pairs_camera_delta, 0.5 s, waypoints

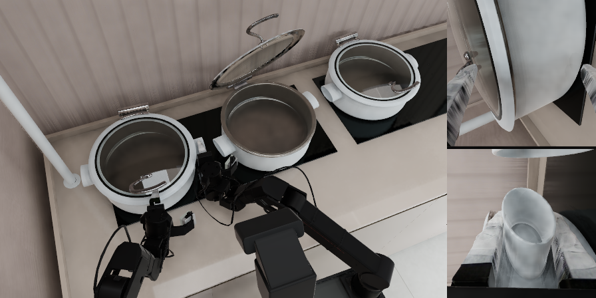R -76 -1 1234, -26 -73 63, 4 64 76, 42. L -193 167 1100, -13 -48 87, 7 87 49, 98. Camera 1120, 0 -54 -84

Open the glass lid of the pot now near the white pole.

R: position x=+1 y=-1 z=+1 grip=-42 | L: position x=-4 y=-53 z=-55 rotation rx=+0.9 ry=-0.7 rz=-0.4 grip=-1
